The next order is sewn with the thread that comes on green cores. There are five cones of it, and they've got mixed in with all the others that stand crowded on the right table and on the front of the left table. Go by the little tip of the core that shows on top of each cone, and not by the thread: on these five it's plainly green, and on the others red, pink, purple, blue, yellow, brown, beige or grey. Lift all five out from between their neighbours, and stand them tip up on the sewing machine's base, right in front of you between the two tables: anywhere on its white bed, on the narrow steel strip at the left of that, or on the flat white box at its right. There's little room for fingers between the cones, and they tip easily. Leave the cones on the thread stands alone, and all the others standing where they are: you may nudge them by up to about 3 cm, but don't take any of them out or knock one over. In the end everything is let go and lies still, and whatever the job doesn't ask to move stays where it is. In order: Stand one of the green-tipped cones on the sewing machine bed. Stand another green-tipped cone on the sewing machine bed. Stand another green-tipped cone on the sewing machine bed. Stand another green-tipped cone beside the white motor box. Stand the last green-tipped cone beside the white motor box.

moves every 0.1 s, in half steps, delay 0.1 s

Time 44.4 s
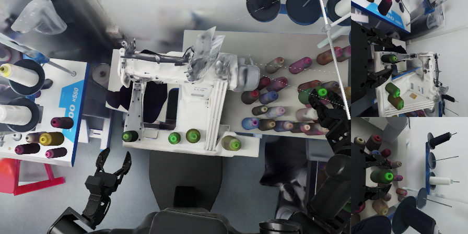C585 R639711286508559580599500489055e606689163 L436714230515559579598500481075e391621124

R500496502
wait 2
R486498484502496498490
R470498470502492498490
R443502441498484500490
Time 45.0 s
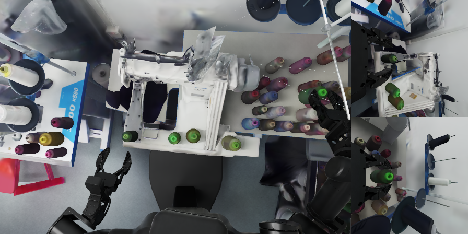C585 R637710285508558581600500491055e606689161 L436714230515559579598500481075e391621124

R427500425498478500490
R414498407500470500490
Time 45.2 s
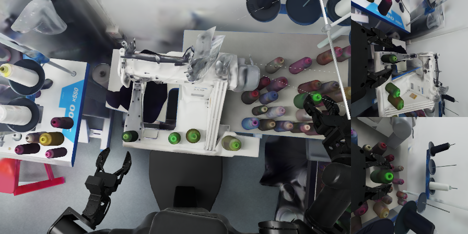C585 R630710279502558581600500498055e604688154 L436714230515559579598500481075e391621124

R405500396498462500490
R404502390496460499490
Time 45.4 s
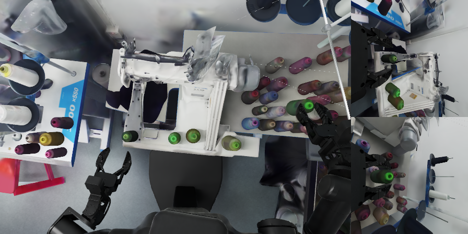C585 R621709270492557581600500510055e602685143 L436714230515559579598500481075e391621124

R404502390498458498490
R402508391498460498490
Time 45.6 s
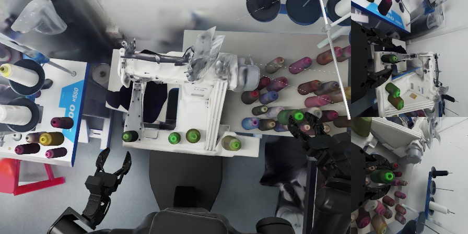C585 R610708260479557579597500525055e599679132 L436714230515559579598500481075e391621124

R402514391496462499490
R404532405496466501490
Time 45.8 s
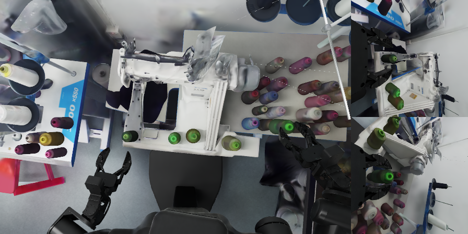C585 R597708247466558574591499542055e594672120 L436714230515559579598500481075e391621124

R411548416496470501490
R422562434496480503490
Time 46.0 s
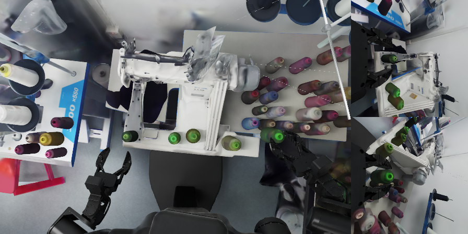C585 R591711241461558571587498549055e591668115 L436714230515559579598500481075e391621124

R436568450496490503490
R455564466
